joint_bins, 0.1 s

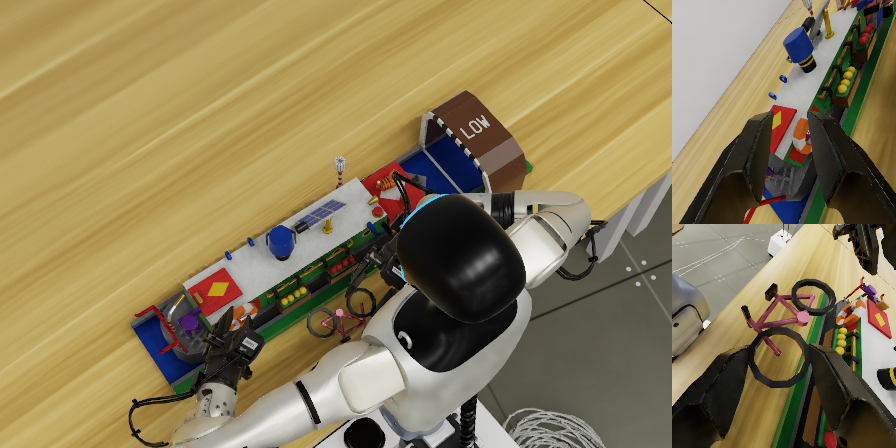R joints -13 -48 46 -17 1 -12 49, 162 -3 115, -9 83 -55, 84 36 41, 46. L joints -35 88 -100 4 -20 -55 21, 240 170 159, 65 -70 -29, -71 -44 -54, 26. Camera -308 417 1554, 37 -29 -88, -62 -79 0

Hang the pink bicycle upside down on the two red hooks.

120 130 126 130 125 122 129 111 121 132 123 125 100 129 97 82
